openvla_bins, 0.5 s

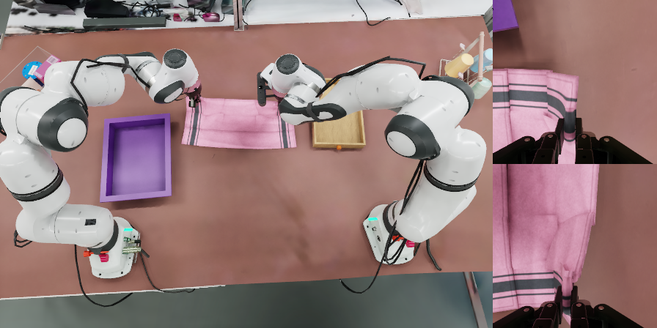R 140 -250 1300, 1 14 99, -3 -99 14, 12. L -198 -273 1308, 5 14 99, 11 -99 13, 12. Camera 1258, -1 -32 -95

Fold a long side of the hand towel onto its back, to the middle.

129 170 130 151 127 128 1 125 170 130 150 129 126 1
